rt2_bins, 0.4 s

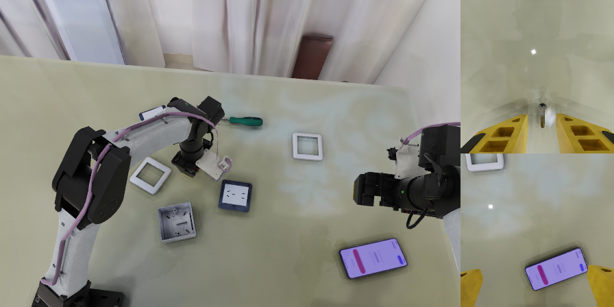R 268 -329 204, 33 -1 -94, -2 -100 0, 92. L 372 105 16, -1 2 -100, -92 39 2, 24. Camera 10 -17 804, 47 3 -88, 11 -99 2

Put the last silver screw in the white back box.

0 128 128 128 128 128 128 2 128 128 128 128 128 128 195
